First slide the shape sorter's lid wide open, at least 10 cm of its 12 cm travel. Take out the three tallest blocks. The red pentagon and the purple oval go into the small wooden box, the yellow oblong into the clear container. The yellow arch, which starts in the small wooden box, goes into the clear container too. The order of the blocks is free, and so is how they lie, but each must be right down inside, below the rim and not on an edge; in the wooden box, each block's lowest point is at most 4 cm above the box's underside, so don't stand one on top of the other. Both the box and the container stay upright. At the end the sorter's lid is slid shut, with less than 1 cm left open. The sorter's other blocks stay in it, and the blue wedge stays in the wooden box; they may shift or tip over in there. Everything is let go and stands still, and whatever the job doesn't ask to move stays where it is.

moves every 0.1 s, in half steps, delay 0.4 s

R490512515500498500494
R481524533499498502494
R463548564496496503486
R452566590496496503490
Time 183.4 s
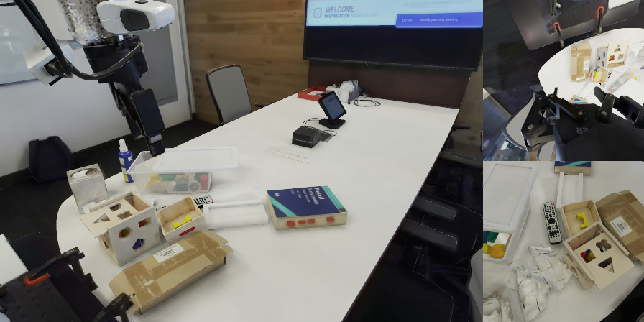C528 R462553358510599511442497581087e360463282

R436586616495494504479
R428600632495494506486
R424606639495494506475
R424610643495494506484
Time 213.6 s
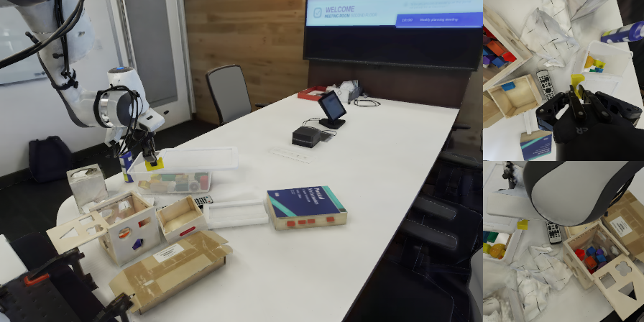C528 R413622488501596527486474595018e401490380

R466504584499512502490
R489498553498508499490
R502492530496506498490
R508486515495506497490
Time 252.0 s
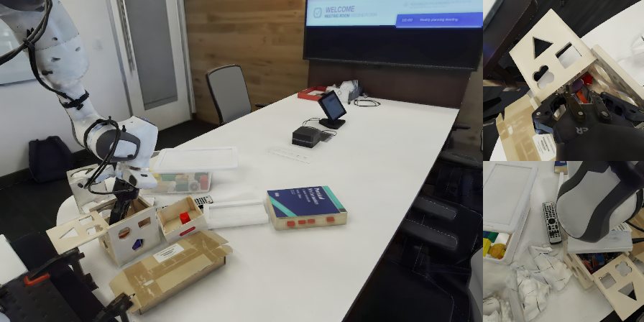C528 R401648417465589470486527595037e397488381

R500516504
R500516504
R500514504
R500512504
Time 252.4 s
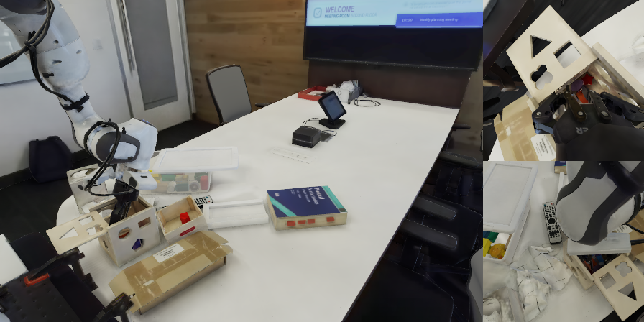C528 R401649418466589470486527595037e397489381

R501508503
hold
hold
hold
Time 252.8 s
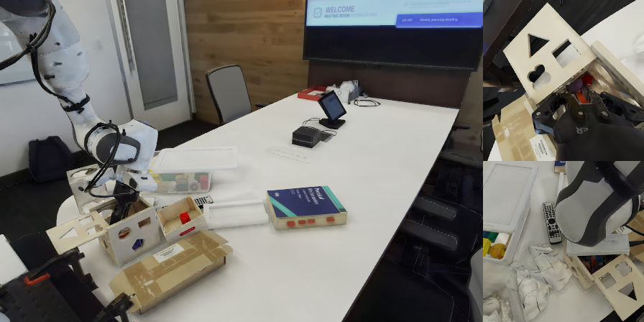C528 R401651418465589470487527595037e397490382

hold
hold
R501496498
R501496498
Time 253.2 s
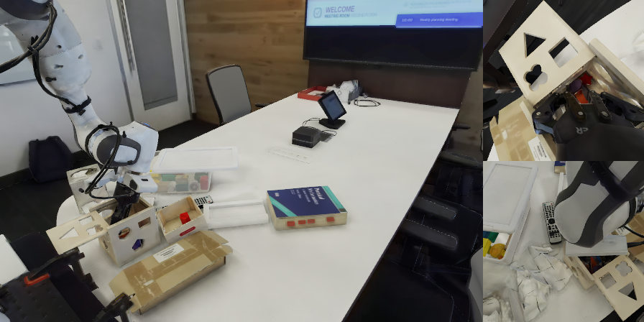C528 R401652418465589471487527596037e397491382

hold
hold
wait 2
R499496497
R498498495
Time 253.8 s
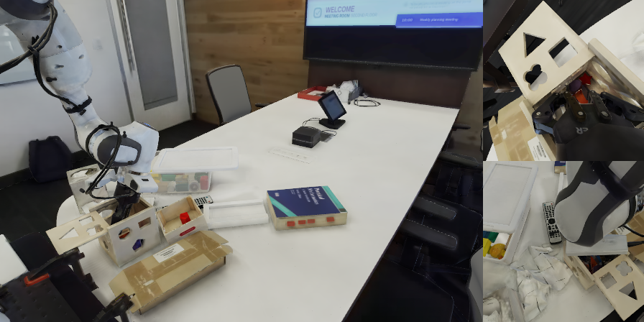C528 R401652418465589471487526596037e397491382

R498498495
R498498495
R498498495500500500463
R498498495500500500463
R498498495500500500466
R499498497500500500470
R499498497500500500470
R499498497500500500470
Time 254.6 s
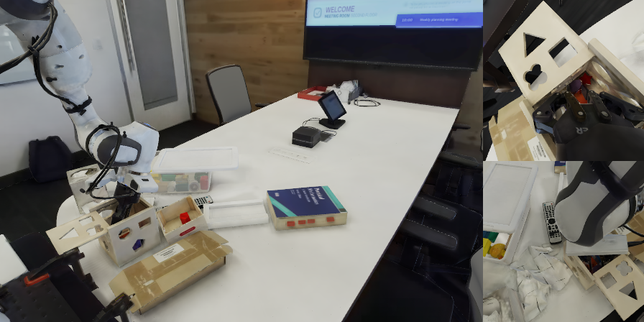C528 R401652418465589471487526596030e397491382

hold
hold
hold
hold
hold
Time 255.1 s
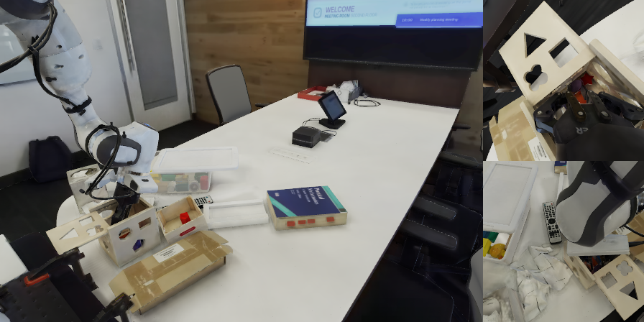C528 R401652418465589471487526596030e397491382

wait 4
R504480502
R508462502
R513442502
R518426500
R521398498
R522376496
R516344495494498499490
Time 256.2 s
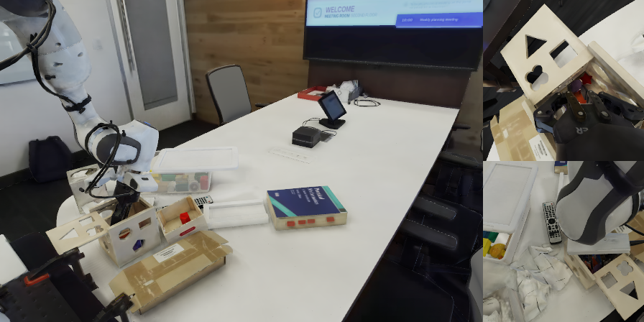C528 R402649419465589472487525596030e397488380

R509320491493500496490
R516310495495500493490
R527308500497500489490
R549336509498500486490
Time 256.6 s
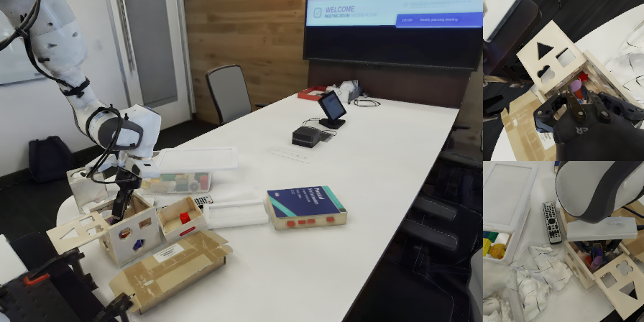C528 R405635421464589473486523596030e398479373

R567366519500502482490
R588418529501502476490
R600460542501502471490
R600518547500500473490
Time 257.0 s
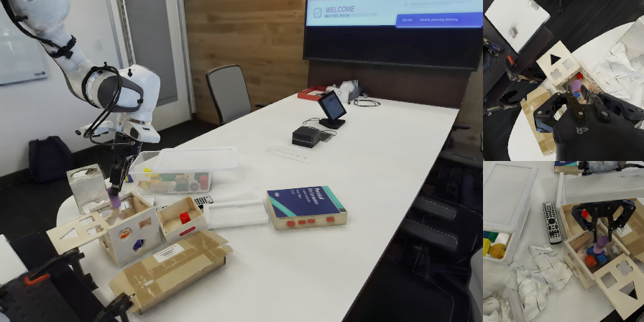C528 R411605424467591476486521597030e397466359

R597564552500500473490
R586624551498500479490
R580668545495500484490
R565680540495498488490
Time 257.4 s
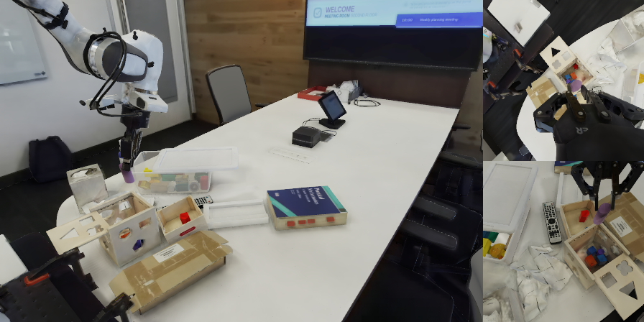C528 R423597429475595481489517598030e398464355

R551676540495498493490
R535638538
R526602538
R516560535
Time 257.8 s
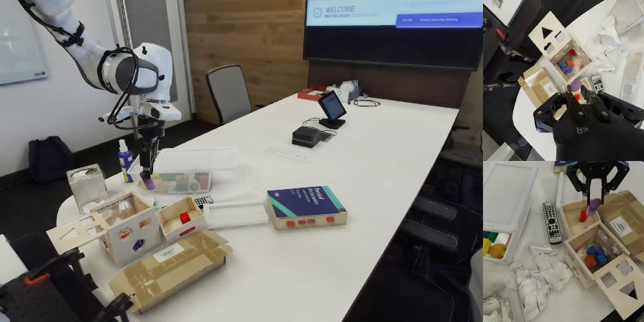C528 R433616432482597481491517598030e400472365

R509532531
R507516526
R504510522
R503510515
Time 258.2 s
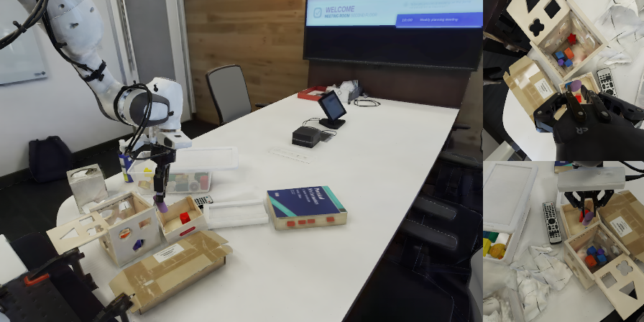C528 R436630433484597480491519598030e403481374

R501510507
R500508500
R499504497
R497500496
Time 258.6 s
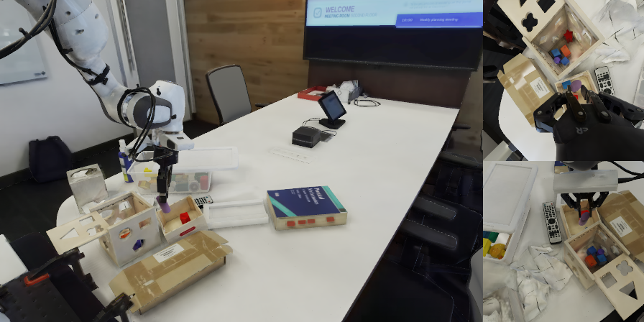C528 R437631436484597481491518598030e403483376

R497496496
R497494496
R497494496
R497494496
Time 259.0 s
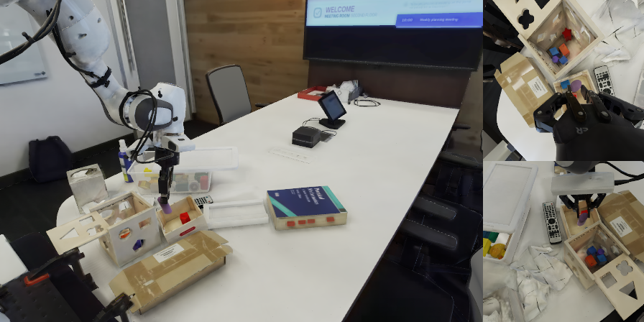C528 R437633437484597480490518598030e403485377

R499494497
R499494497
R499494497
R499494497
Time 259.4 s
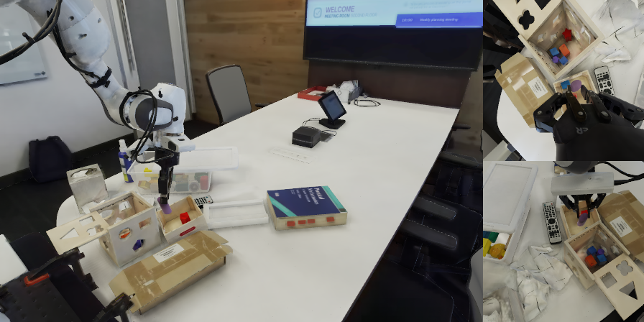C528 R437633437484597480490519598030e403485377

R501514498
R501534498
R502560501
R504582502
R505586507
R510582512
R511570514
R511560517505500496490
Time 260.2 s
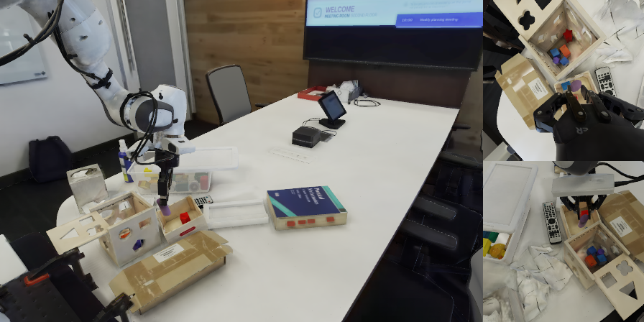C528 R436637435482596479490520598030e404488379

R510552516505500496490
R510550516505500496490
R508542515
R509534514
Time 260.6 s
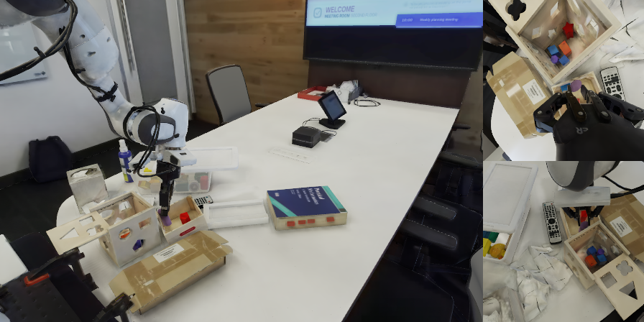C528 R436645435482596478491520597030e405493382

R507526513
R507522513
R505520512504500497514
R506520510504500497510
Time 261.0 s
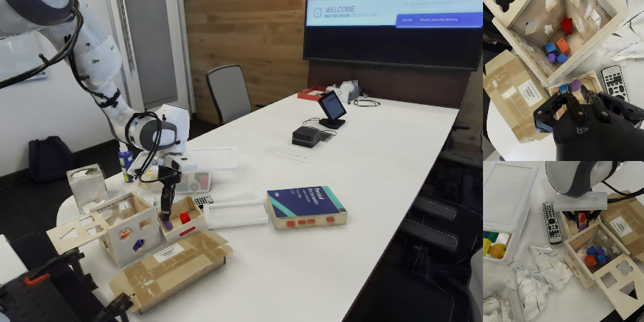C528 R437648436483596478491521597030e406495383

R505518507504500497510
R504514505
R501508503
hold
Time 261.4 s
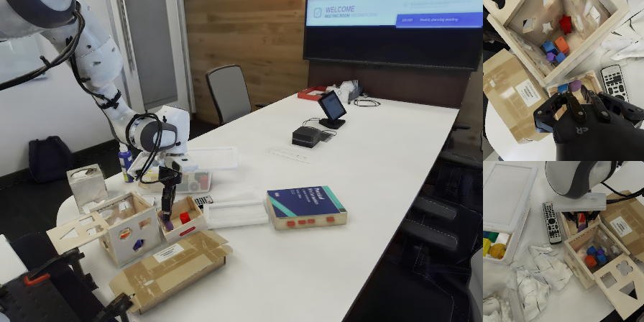C528 R437649437483596479491519598038e406497384

hold
R500496500
R500496500
R501496498
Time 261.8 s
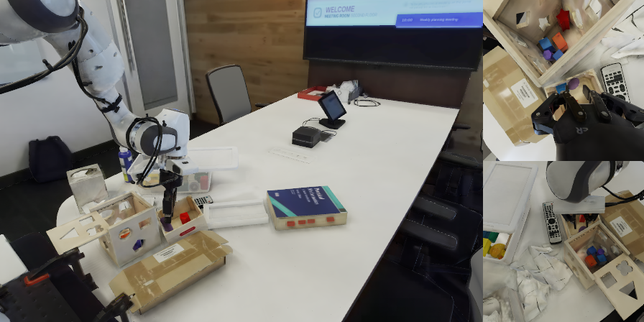C528 R438651437484597480491519598040e406498384

R499496497
R499496497
R499496497
R499496497
R499496497
R499496497
R499496497
R499496497
R499496497
R499496497
R499496497
R499498497
R500498496
R500500496
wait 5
R498476499
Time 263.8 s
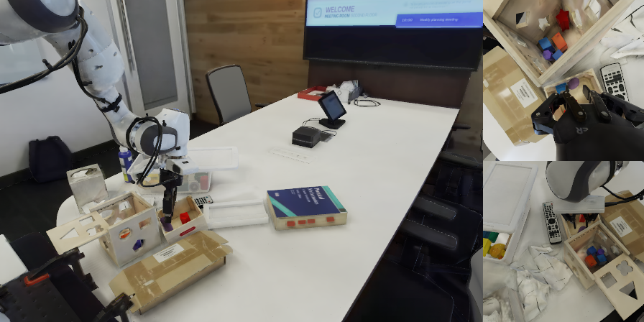C528 R438650437484597481491518598040e406495383

R496452498
R495414497
R490382493
R476348481501490498483
R461326467503480495483
R439324448505472494464
R421332435505466494473
R402368419511452492481
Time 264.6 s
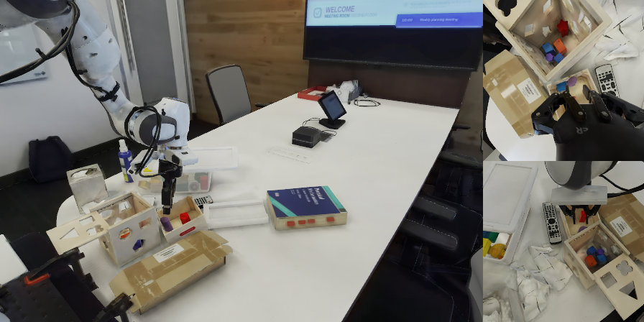C528 R437635439483597483490516598032e404485377

R394402408516440490490
R384448402522426487500
R376480400530420486500
R377518406526430489500
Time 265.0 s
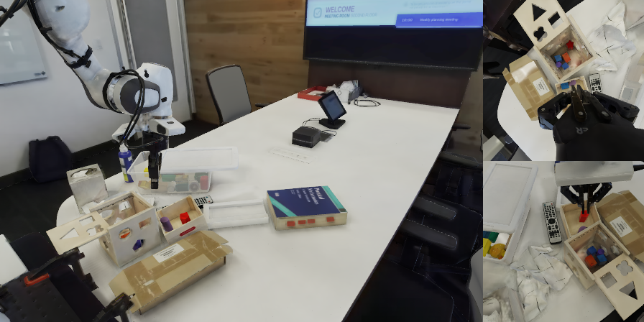C528 R426612432488598484473512595001e398469362

R385542414523442489500
R409566433517460493500
R429584450513472493500
R454578472509482496500
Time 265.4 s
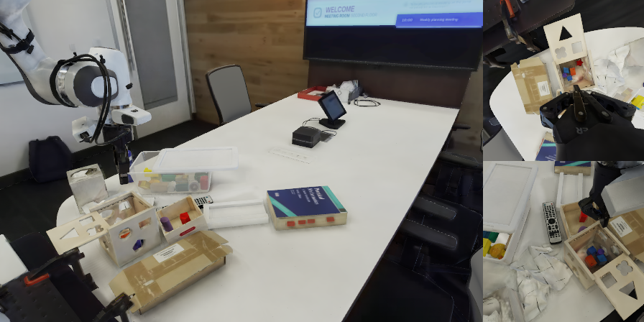C528 R410609420496600492444504583000e393460349

R469570491506490496500
R483550507504494497500
R494532517
R499518520
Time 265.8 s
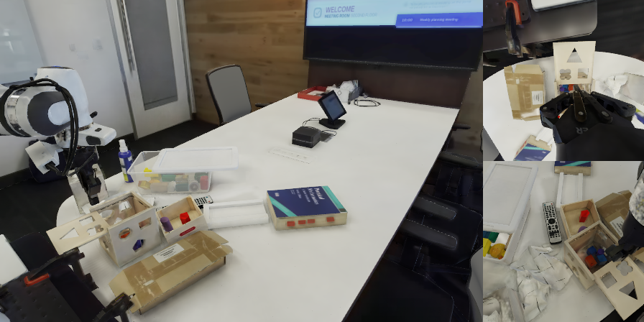C528 R396619408499600498430501571000e390459347

R501510525
R501508525
R500508522
R499510515
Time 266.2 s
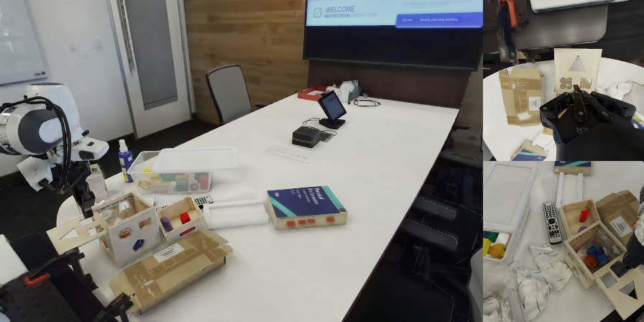C528 R394623406500600498429501570000e389461351

R498508508
R499506502
hold
hold
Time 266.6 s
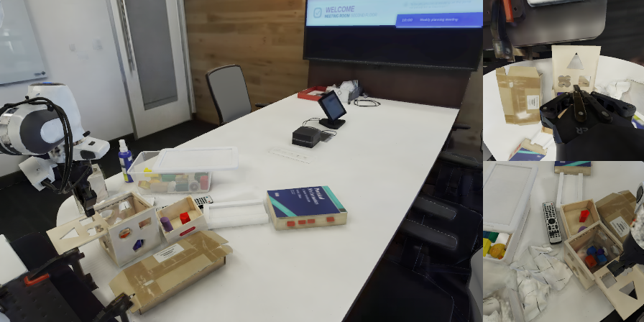C528 R394624409500600499429500570000e389462352

R498496499
R498496499
R498496499
R498496499
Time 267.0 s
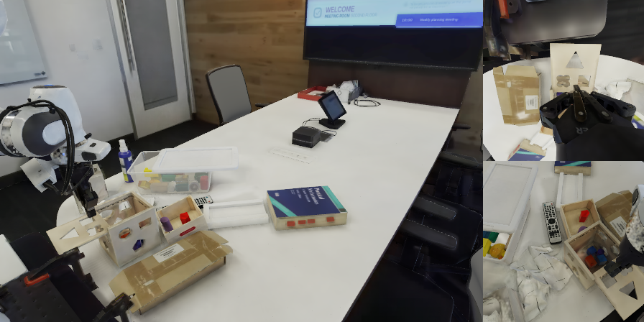C528 R394625410500600499428501570000e388463354

R498496499
R499496497
R499496497
R499506497
R499518497
R502526496
R503534495
R507534495
R509532496
R507526499
R508522502
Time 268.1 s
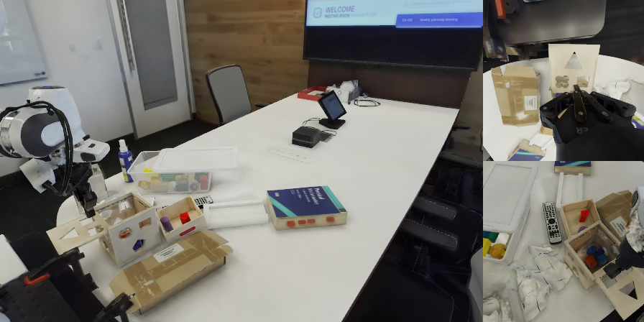C528 R393626410500600500429500570000e388464356

R507520504
R507520504
R507520504
R505522503
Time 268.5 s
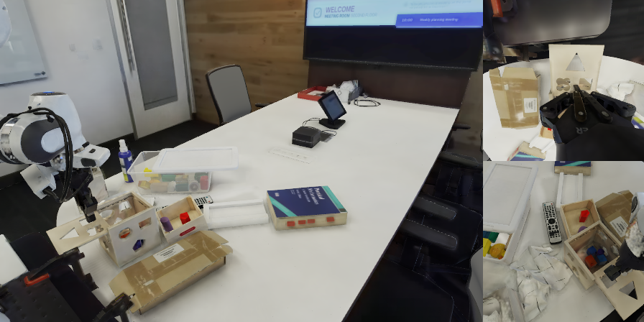C528 R394629409500600500429500570000e388465358

R505518503
R505516503
R507514504
R507512504
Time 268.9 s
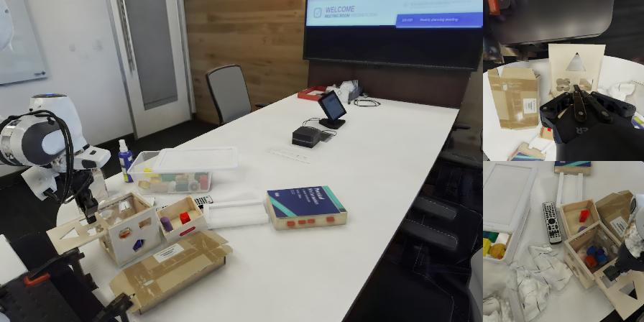C528 R394630409500600500429500570000e388466359

R507512504
R506510501
R504508500
R502504501
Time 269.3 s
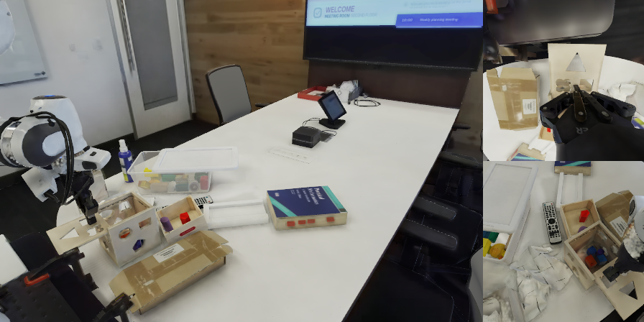C528 R394631409500600500429500570000e389466360

R498504499
R499504497
R499504497
R499504497
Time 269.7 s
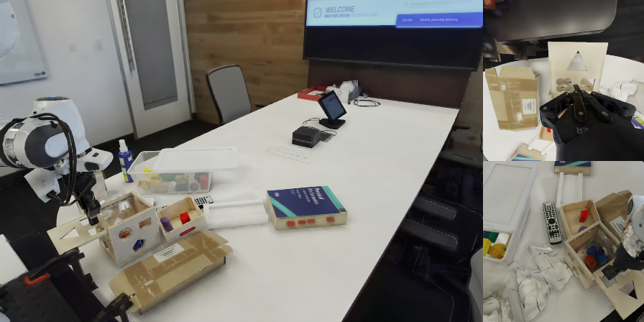C528 R395631409500600500429500570000e389467361

R499504497
R499504497
R499504497
R499504497
R499504497
R508504506
R515506514
R531506532
R543506542
R552506551
R557506556
R558506557
R558506557
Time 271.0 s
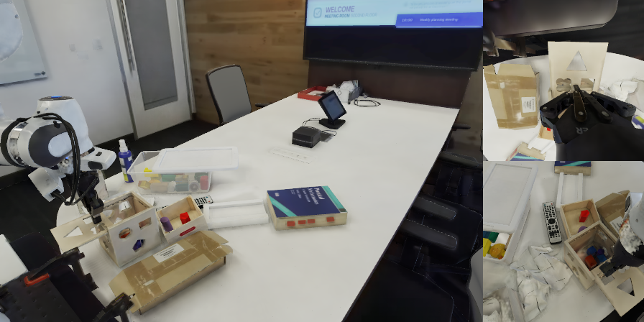C528 R398631413500600501429499570000e391468362

R557506556
R558506554
R547506544
R538506535
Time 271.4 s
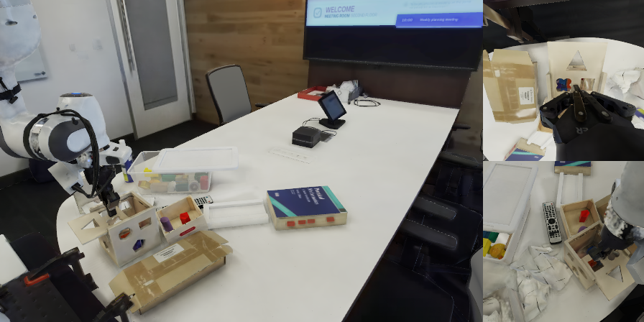C528 R407631422500600502429499571000e395470364

R530506524
R526506520494498499500
R517506511494498499500
R511506505494498499500
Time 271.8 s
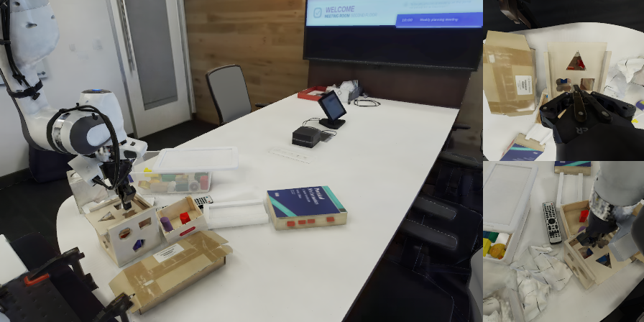C528 R414631429499600502429498571000e398472366

R510506503
R509506500
R509506500
R509506500
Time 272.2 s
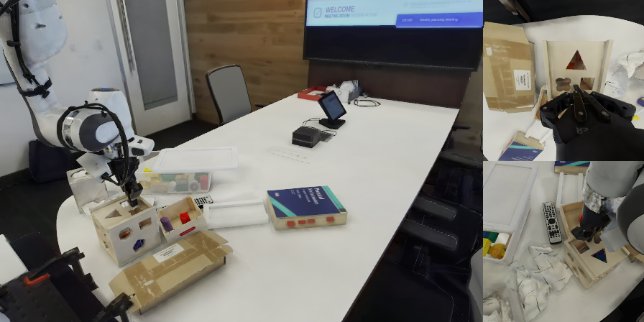C528 R415631431499600501430498571000e399473367

R509506500
R509506500
R509506500
R509506500
R509506500
R509506500
R509506500
R505482498
R504460497
R491428486496498498523
R481396477496498498523
R468366461496500498540
R456346446497500496540
R451342434497502496540
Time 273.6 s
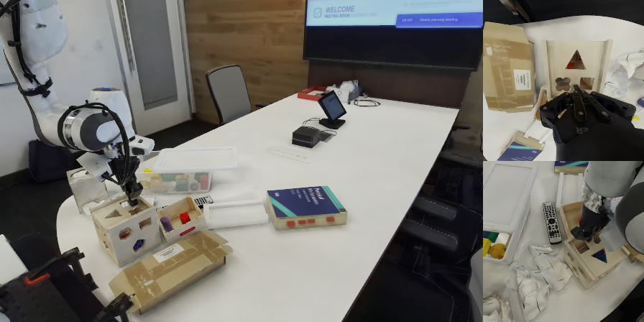C528 R415630431499600501429499570007e398471365

R450346427498502499540
R460370430498504499540
R469394437498504499540
R483428449499504497532
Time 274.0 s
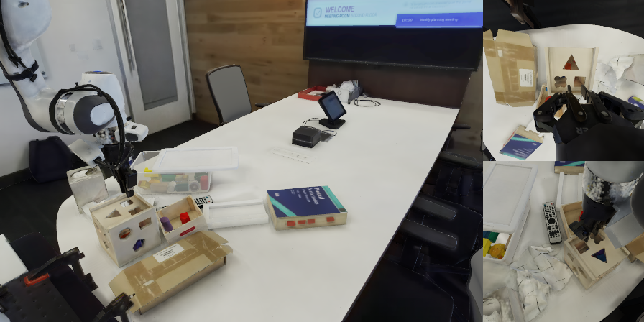C528 R410614429500600500428500569043e395463354

R491452460499504497523
R497470467496504498515
R498476472496504498506
R499478475
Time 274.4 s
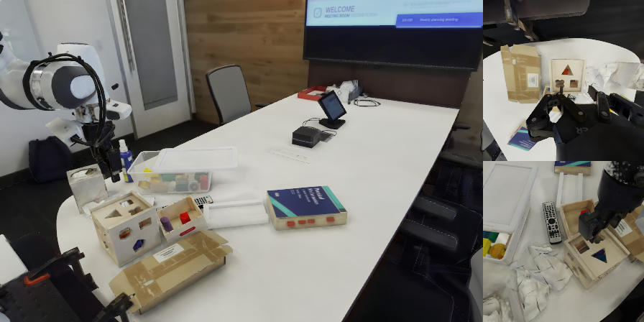C528 R405603425499600501428499569074e393457342

R499478479
R498478481
R497480487
R497486492
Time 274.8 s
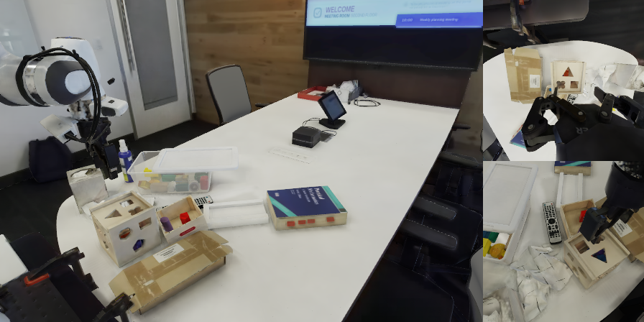C528 R405602423499600500428499570088e393456338

R499492497
hold
R501504503
R503506504
